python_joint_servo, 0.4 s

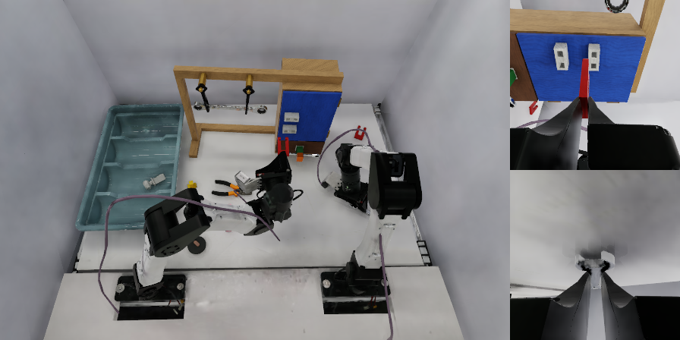R joints -1 112 64 -55 16 -52, 252 -387 15, -23 -28 -93, 79 -61 -1, 12. L joints -68 115 66 49 -74 -92, 331 -89 223, 99 11 0, 0 3 100, 8. Camera -167 10 942, 53 -2 -85, -2 -100 1
right.servo_j([-0.023, 1.957, 1.117, -0.965, 0.287, -0.907])
right.gripper.move(0.012)
left.servo_j([-1.186, 2.009, 1.147, 0.849, -1.290, -1.606])
left.gripper.move(0.008)

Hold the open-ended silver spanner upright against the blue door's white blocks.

right.servo_j([-0.003, 1.792, 1.236, -1.152, 0.220, -0.833])
right.gripper.move(0.000)
left.gripper.move(0.000)
